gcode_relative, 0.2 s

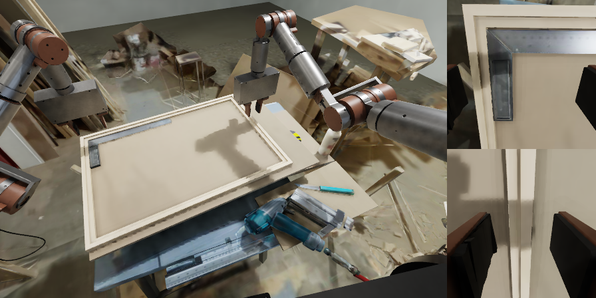R 749 -233 137, 1 -1 -100, 27 -96 1, 36. L 719 310 175, 11 4 -99, 27 -96 -1, 71. Base. Head -11 49. Camera 154 -13 632, 65 -12 -75, -18 -98 0

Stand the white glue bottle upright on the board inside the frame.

T1 G91 G1 X1.1 Y-12.5 Z4.3 A1.4 B0.0 C0.3 S36.2
T2 G91 G1 X0.0 Y0.0 Z0.0 A0.0 B0.0 C0.0 S72.0
M100 (base) 0.0 0.0 0.1
